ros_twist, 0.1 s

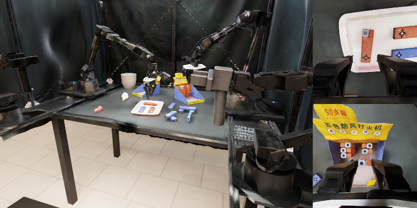R 180 -185 113, 24 26 -94, 73 -69 -1, 25. L -29 13 55, -1 0 -100, -100 -9 1, 45. Camera -979 -378 350, 89 33 -32, 35 -94 0

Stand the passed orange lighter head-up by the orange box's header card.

right_twist: {linear: {x: 0.011, y: 0.010, z: -0.027}, angular: {x: 0.00, y: 0.00, z: 0.00}}
right_gripper: {position: 0.000}
left_twist: {linear: {x: -0.003, y: -0.002, z: -0.023}, angular: {x: 0.00, y: 0.00, z: 0.00}}
left_gripper: {position: 0.046}
